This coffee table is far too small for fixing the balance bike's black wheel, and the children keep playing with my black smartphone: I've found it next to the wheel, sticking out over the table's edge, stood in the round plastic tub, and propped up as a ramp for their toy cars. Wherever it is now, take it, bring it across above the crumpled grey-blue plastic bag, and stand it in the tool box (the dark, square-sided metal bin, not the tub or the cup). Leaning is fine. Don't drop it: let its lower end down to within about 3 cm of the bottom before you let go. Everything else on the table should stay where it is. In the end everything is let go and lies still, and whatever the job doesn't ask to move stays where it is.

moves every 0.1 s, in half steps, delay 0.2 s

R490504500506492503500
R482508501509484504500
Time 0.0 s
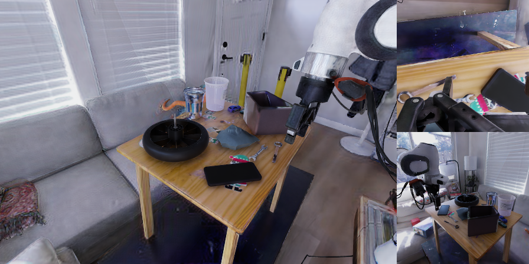C532 R567580363485598486431480430088e678503307

R465516500517468509500
R453524501522458512500
R442530503528448515500
R438534505529442518500
R434536504528438522500
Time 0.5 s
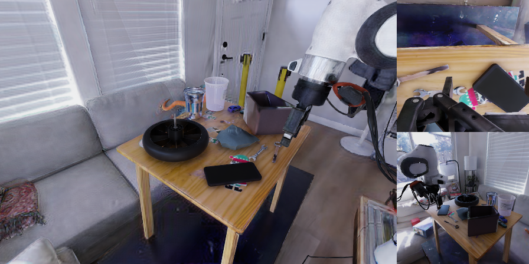C532 R561582363479598493446482418088e678503308

R434534504528436526500
R436534506525436527500
R436532504521436528500
R440530503515440527500
R441528499511444529500
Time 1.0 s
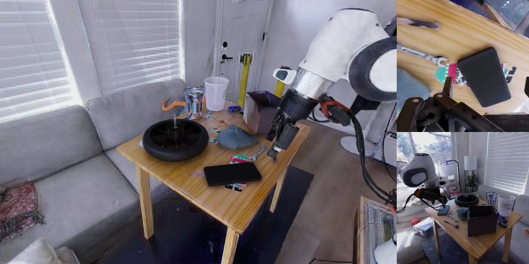C532 R549588363465594499484493401088e677501314

R449522499508454524500
R458518498505462519500
R468512498504474513500
R476506499502482511500
R482502499500488508500
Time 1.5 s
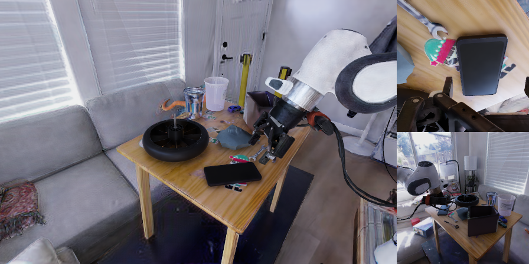C532 R541592363453588493513499401088e675500321

R488500500499492506500
R490500500
R492500500
R490500500
R492500500
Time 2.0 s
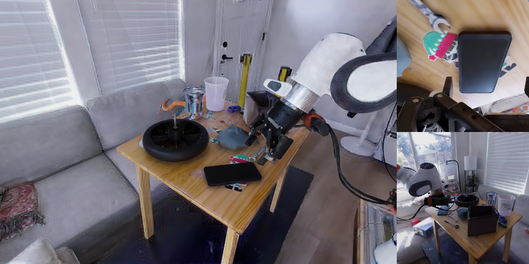C532 R540593363452587491517500401088e674500323

R494500501
R496500501
R496498501
R498496502
R498496502
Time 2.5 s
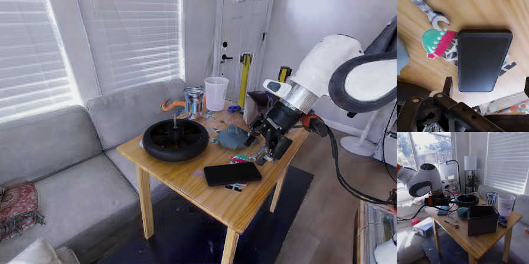C532 R539593363451587490518500402088e673500324

hold
hold
hold
hold
hold
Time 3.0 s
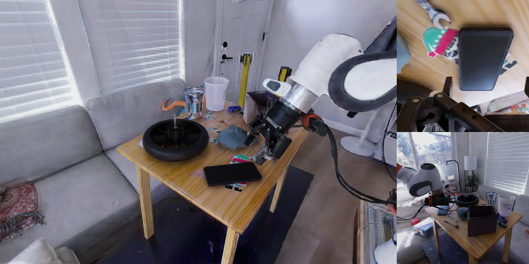C532 R538593363451586490518499402088e672500324

R500518498
R500534498500502500500
R500550498
R501560496
R503558496
R505550497
R504540499
R506532499
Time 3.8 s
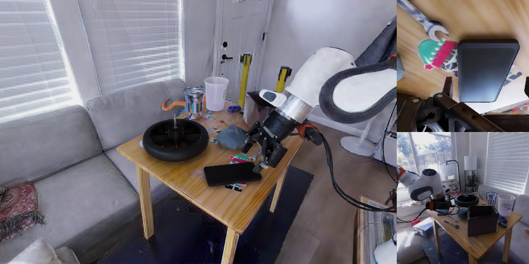C532 R538601363451587490517499402088e668499326

R507526497
R507524497
R507524497
R507524497
R507520497
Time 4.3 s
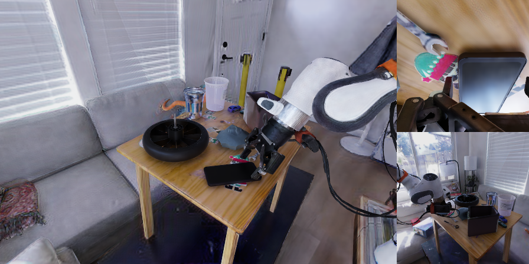C532 R538606363451587490517499402088e665498328

R507514497
R507508497
R507504497
R507502497
R507502497
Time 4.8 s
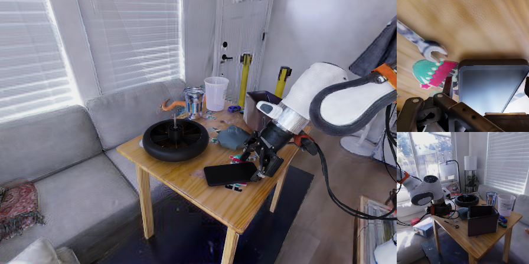C532 R537608363451587491517499402088e663498328

R507500495
R505498497
R505496497
R503494496
R502494498
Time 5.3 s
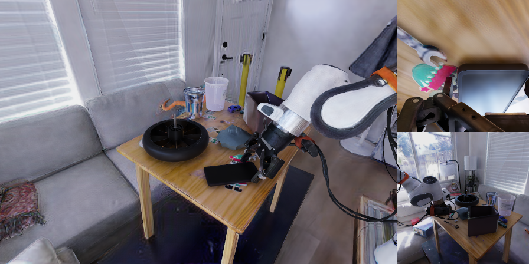C532 R538609363451587491517500401088e664498328

R502496498
hold
hold
hold
hold
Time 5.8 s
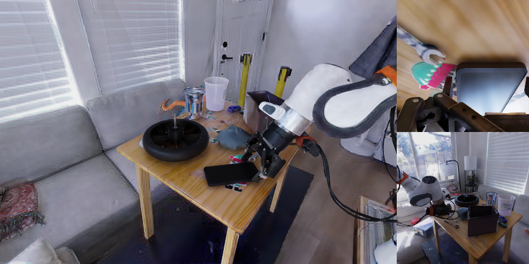C532 R538608363450586491517500401088e665499328

hold
R498502500500502498460
R498502500500502498460
R498502500500502498460
R498502500500502498460
R498502500500502498460
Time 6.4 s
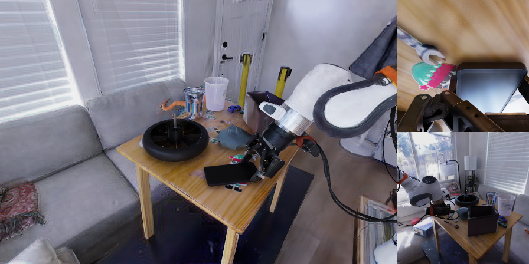C532 R539608363450586491517500401077e665499328

R498502500500502498460
hold
hold
R501502506
R501502506
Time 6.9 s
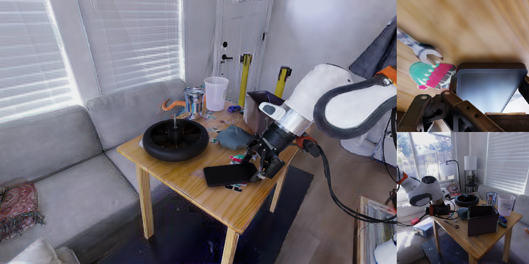C532 R538608362450586491517500401077e665499328

R501488506
R501476506
R501446506
R499418506
R498384522501496492490
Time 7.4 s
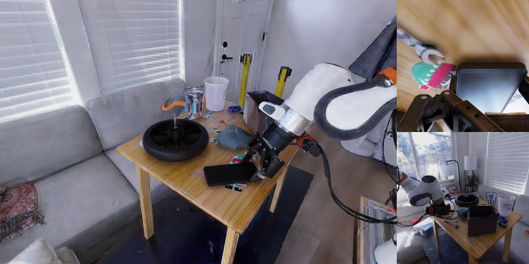C532 R539607363452587493516500401077e666499326

R501362537503496486490
R503350560506496477490
R504350578510496469490
R503358592513494462490
R499366602514494458490
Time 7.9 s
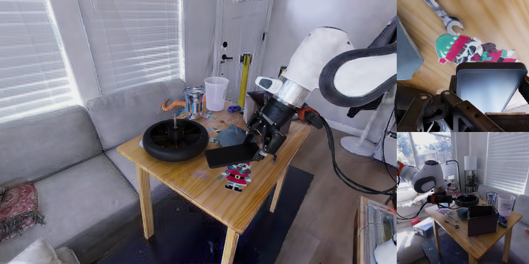C532 R541585372465594495519502402077e666499324

R495378611515494454490
R492386619516494450490
R497392624516496448490
R501394626516496448490
R515400627516494448490
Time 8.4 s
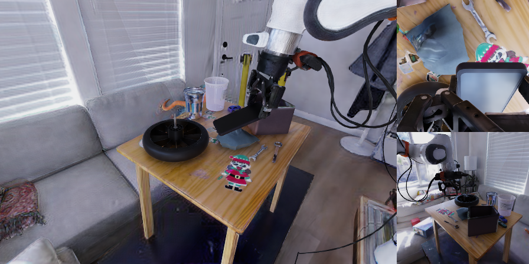C532 R546566390492600504522506403077e656498326

R527402627514492448490
R548412623514492448490
R561418619512492449490
R569432609511492453490
R571442599508492459490
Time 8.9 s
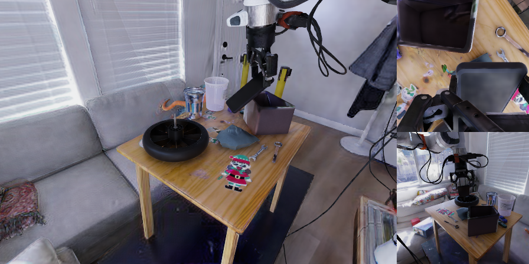C532 R557551415529594517525509404077e635501336

R564456581507492465490
R558464568504492468490
R547474552503492474490
R538480538502492480490
R524482525499492486490
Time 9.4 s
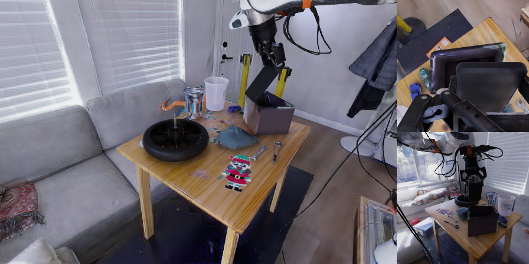C532 R570547430549584522528509404077e628504340

R516482513498492489490
R509482506497492493490
R504480501497494495490
R502480498496494497490
R500480498496494499490
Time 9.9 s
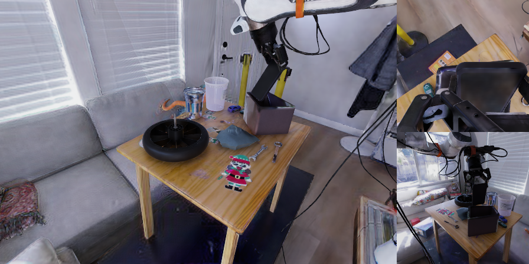C532 R573548433553582523529508405077e626505342

R500480498496494499490
R500480498496494499490
R500482498
R498486498
R496494497
R496498497
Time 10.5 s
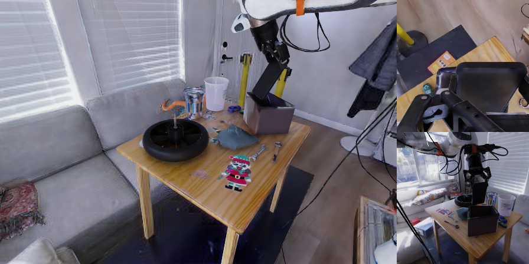C532 R574545433553582523531507405077e626505342

R496502497
hold
hold
hold
hold
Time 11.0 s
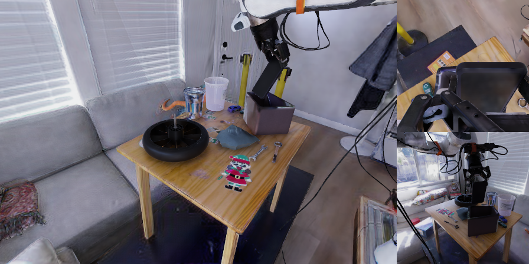C532 R573545433553582524532507406077e626505342

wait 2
R514518513501498492490
R528536526503496484490
R540574538501492476490
R544608545499488471490
R537626540497486475490
R533630533497486481490
R528612522498488489490
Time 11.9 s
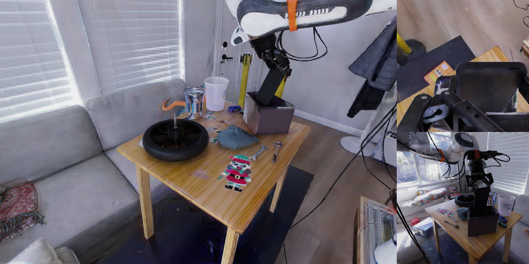C532 R578557438562574524535502406077e624506343

R528594513501492496490
R525566507
R522548502
R516530499
R513518496
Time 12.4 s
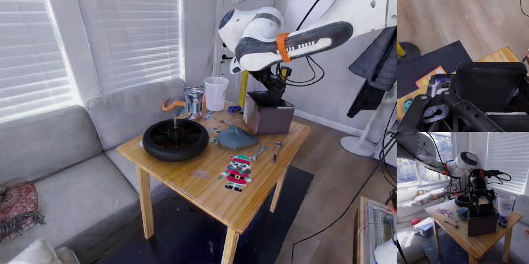C532 R581574442566571525539497408077e623507344

R511510496504498503490
R511506496504498503490
R511506494
R509506494
R507504493
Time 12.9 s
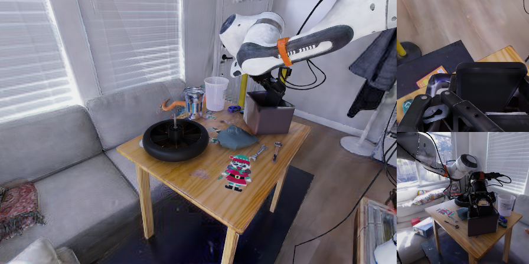C532 R582575442565571526539498408077e624507344

R503504494
hold
hold
hold
R497500504
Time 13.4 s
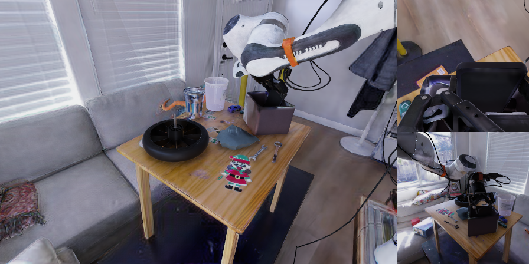C532 R583576441564572527540499408077e626506343

R497500504
R497500504
R497500504
R497500504
R497500504
R497500504
R497500504
R497500504
R497500504
R497500504
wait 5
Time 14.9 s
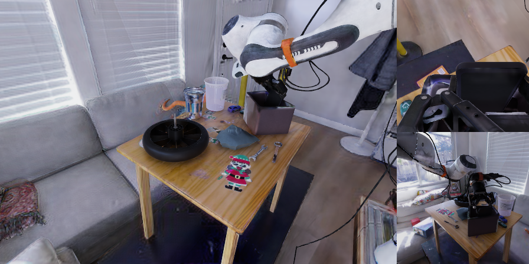C532 R583576441564572527540499408077e625506344

hold
R502498498500500500514
R502498498500500500511
R500498498500500500511
R501498496500500500506
R497494493
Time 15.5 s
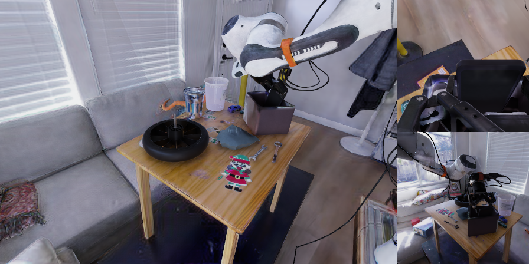C532 R582575442564572527540499408088e625506344

R492490490
R479472484
R466456477
R454438473
R446426474
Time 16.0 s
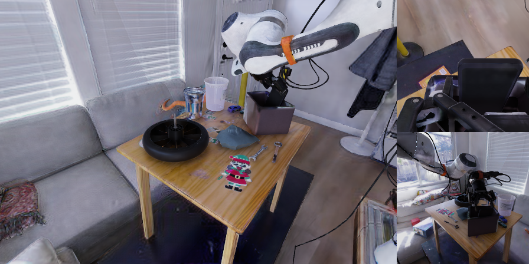C532 R580571440564572528539500408088e624506343

R451430479
R458438484
R469460490
R476476496
R482492497
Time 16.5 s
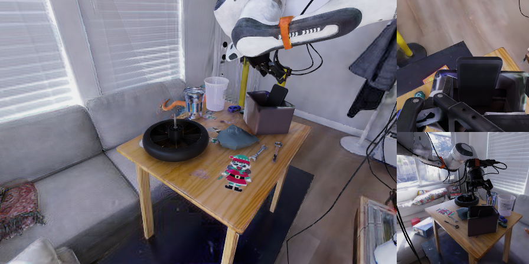C532 R574558437564571529540501408088e622507343

R487500495
R489504496
R491506494
R491506494
R493506495
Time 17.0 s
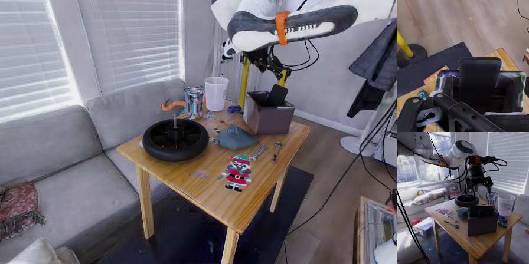C532 R573556437564571528539501408088e620508344

R493506495
R493504495
R495504495
R497502495
hold
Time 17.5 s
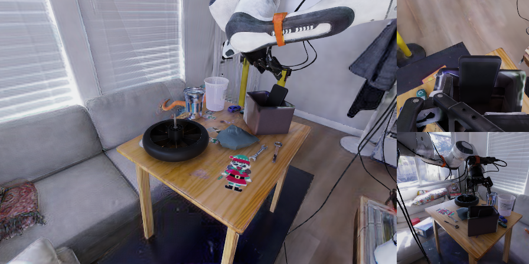C532 R572557437565571528540499408088e620509344

hold
hold
hold
hold
hold
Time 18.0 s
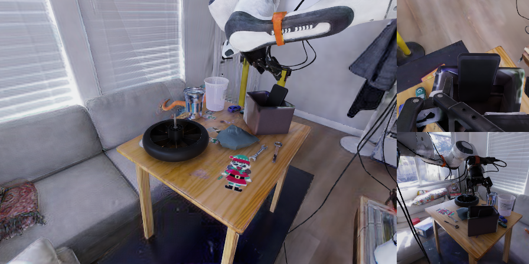C532 R572557436564572527540499408088e619509344

hold
hold
hold
hold
hold
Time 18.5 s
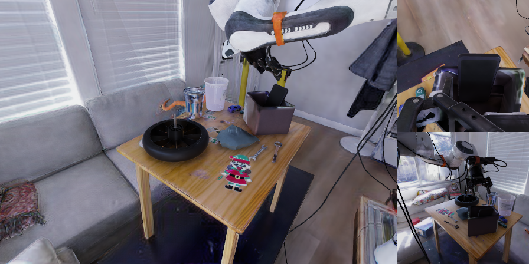C532 R572557437564572527539499408088e619509344

hold
hold
hold
hold
hold
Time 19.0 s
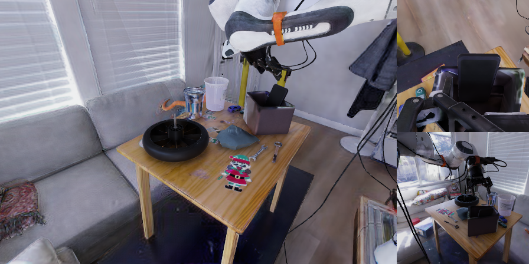C532 R572557437564572527539499408088e619509344

done
